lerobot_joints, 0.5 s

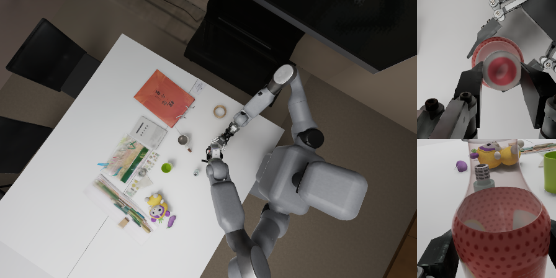R joints -150 -38 77 112 69 27 -4, 405 59 130, 26 94 -22, 96 -27 0, 62. L joints -90 -68 114 -115 -121 36 13, 403 46 221, 16 -26 -95, -88 -47 -2, 29. Camera 432 58 1218, 3 -7 -100, -90 -43 0
{"right_j1.pos": -149.9, "right_j2.pos": -38.3, "right_j3.pos": 77.4, "right_j4.pos": 111.6, "right_j5.pos": 69.3, "right_j6.pos": 27.0, "right_j7.pos": -4.4, "right_grip.pos": 70, "left_j1.pos": -89.6, "left_j2.pos": -67.9, "left_j3.pos": 114.4, "left_j4.pos": -115.4, "left_j5.pos": -120.7, "left_j6.pos": 35.7, "left_j7.pos": 13.1, "left_grip.pos": 33}

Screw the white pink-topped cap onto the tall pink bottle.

{"right_j1.pos": -149.9, "right_j2.pos": -38.4, "right_j3.pos": 77.5, "right_j4.pos": 111.6, "right_j5.pos": 69.4, "right_j6.pos": 26.9, "right_j7.pos": -4.5, "right_grip.pos": 60, "left_j1.pos": -83.6, "left_j2.pos": -69.0, "left_j3.pos": 115.1, "left_j4.pos": -105.7, "left_j5.pos": -82.3, "left_j6.pos": 16.6, "left_j7.pos": 46.8, "left_grip.pos": 20}
